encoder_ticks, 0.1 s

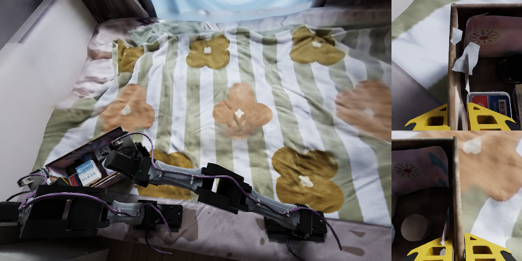R joints 76 147 124 -16 35 27, 248 363 120, 71 48 -51, 54 -84 -3, 5. L joints 92 93 54 -17 41 46, 91 630 126, 63 45 -63, 56 -83 -3, 8. Camera -1 9 792, 42 12 -90, 5 -99 -11
2916,3724,3465,1868,2446,2356,5,3098,3110,2668,1853,2510,2575,8

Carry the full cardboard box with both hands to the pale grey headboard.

2916,3723,3446,1860,2443,2373,0,3101,3114,2666,1859,2538,2591,2
